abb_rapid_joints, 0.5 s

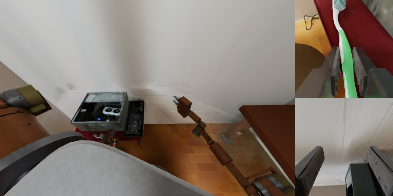R joints 135 -95 -118 -48 137 14 -29, 704 40 276, 64 76 -10, -4 -10 -99, 44. L joints 92 89 -51 -79 25 100 -144, 246 549 25, 1 72 -69, 100 -2 0, 12. Base. Head 23 49. Camera 114 22 919, 60 28 -75, 38 -92 -4
T_ROB_R: MoveAbsJ [134.5,-95.5,-118.1,-47.7,137.1,14.3,-28.8], vmax, fine, tool0;
T_ROB_R: g_MoveTo 44.1;
T_ROB_L: MoveAbsJ [92.4,89.1,-51.1,-78.8,25.3,100.2,-144.4], vmax, fine, tool0;
T_ROB_L: g_MoveTo 11.7;
Set_base [0.0,0.0,0.0];
Set_head [22.8,48.8];

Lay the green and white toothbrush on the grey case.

T_ROB_R: g_MoveTo 44.0;
T_ROB_L: MoveAbsJ [93.8,88.4,-51.1,-83.9,26.0,103.5,-142.9], vmax, fine, tool0;
T_ROB_L: g_MoveTo 7.5;
Set_head [22.8,48.7];
